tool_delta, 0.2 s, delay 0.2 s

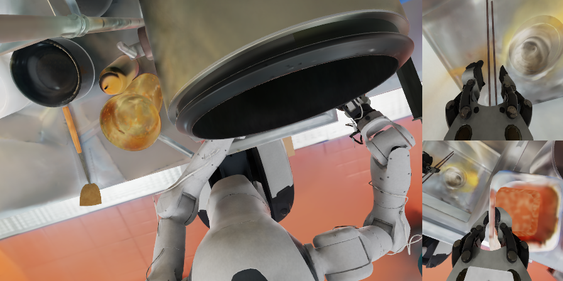R 414 957 -189, -36 78 51, 70 -14 70, 13. L 81 1175 -225, 2 91 41, 100 0 -4, 32. Camera 1059, 1 93 -37, 100 -1 0

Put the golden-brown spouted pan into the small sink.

R500500500500500500487 L528501428501501501500
